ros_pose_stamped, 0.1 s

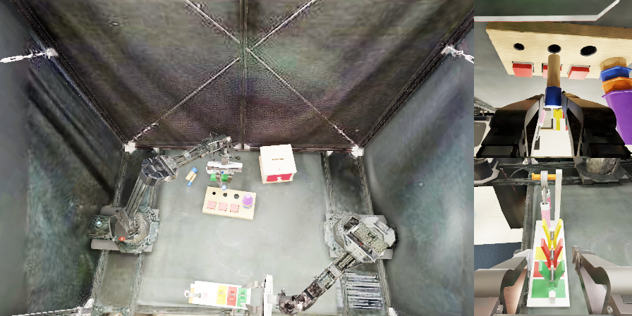R -249 -18 152, 6 86 -51, 100 -7 0, 46. L 184 79 109, -67 3 -74, -3 -100 -1, 20. Camera -231 -4 1239, 44 2 -90, 3 -100 -1
right_pose: {position: {x: -0.2489, y: -0.0179, z: 0.1518}, orientation: {x: -0.636, y: -0.591, z: -0.365, w: 0.338}}
right_gripper: {position: 0.0458}
left_pose: {position: {x: 0.1839, y: 0.0790, z: 0.1088}, orientation: {x: -0.932, y: 0.012, z: 0.362, w: 0.009}}
left_gripper: {position: 0.0198}

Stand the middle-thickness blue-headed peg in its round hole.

right_pose: {position: {x: -0.2488, y: -0.0179, z: 0.1518}, orientation: {x: -0.636, y: -0.590, z: -0.365, w: 0.338}}
right_gripper: {position: 0.0460}
left_pose: {position: {x: 0.1867, y: 0.0772, z: 0.1052}, orientation: {x: -0.924, y: 0.000, z: 0.382, w: -0.006}}
left_gripper: {position: 0.0000}
